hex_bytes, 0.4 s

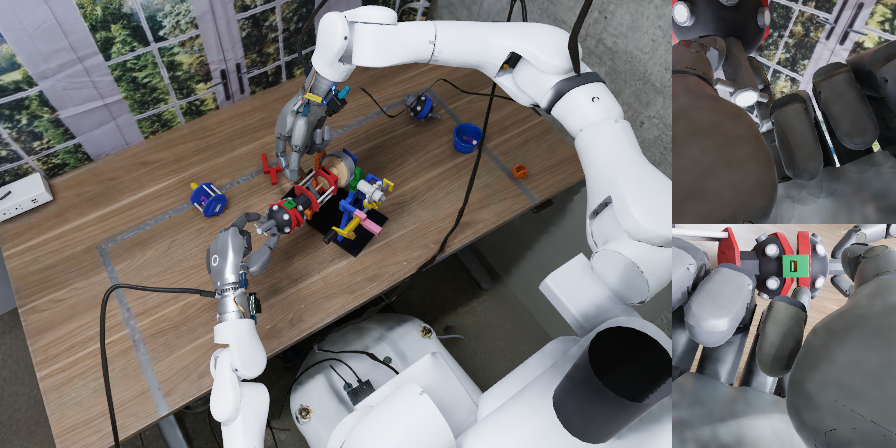R -81 777 552, 8 64 -76, 25 -76 -61, 31, tips -59 -133 236, -57 -174 236, -24 -130 145, -1 -129 144, 15 -131 138. L -133 862 490, 54 45 71, -75 -12 65, 14, tips -52 157 219, -52 179 219, -26 152 124, -7 162 127, 13 158 114. Camera 1093, 0 87 50, 100 0 0

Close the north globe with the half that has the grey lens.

800800800800800800A6D8008008008008008008008008008008008008008008008207FD80B800800800FFF800800800800800800800800800800800800800800800
